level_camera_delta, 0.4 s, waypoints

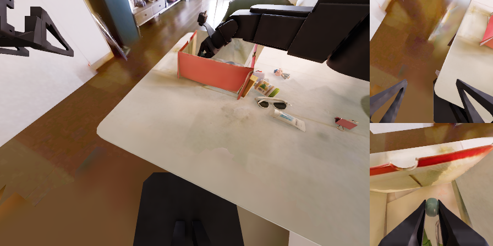R 75 282 521, -53 77 34, 54 1 84, 24. L -308 132 259, 0 86 51, 100 0 1, 99. Base. Camera 328, 1 87 50, 100 -1 0

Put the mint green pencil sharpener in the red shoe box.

R501502501501500499515 L500500500 B500500500
